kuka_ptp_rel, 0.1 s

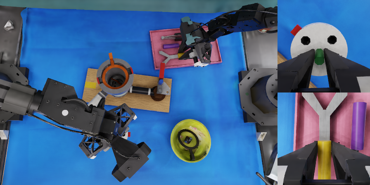R joints -42 7 49 60 29 -103, 155 -171 20, -10 48 -87, 98 18 -1, 16. L joints -16 13 9 -6 59 33, -136 57 116, -13 -11 -99, -69 72 1, 11. Camera -129 7 668, 21 -3 -98, 1 -100 3

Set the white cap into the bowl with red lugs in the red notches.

R: GRIP(0.0)
L: PTP_REL {A1 0.66, A2 -1.28, A3 -2.63, A4 0.29, A5 3.61, A6 -1.23}
L: GRIP(0.0)
